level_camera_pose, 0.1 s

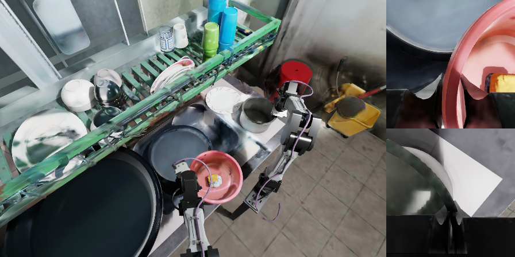R 454 891 653, 11 87 47, 96 3 -28, 2. L -9 915 284, -8 68 73, 90 -26 35, 19. Camera 966, 0 84 54, 100 0 0
R614723413511587547596503472002 L498729321492568573590474535019

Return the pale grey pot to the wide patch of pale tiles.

R616725413513588546595502469000 L496729322487566574590477537000
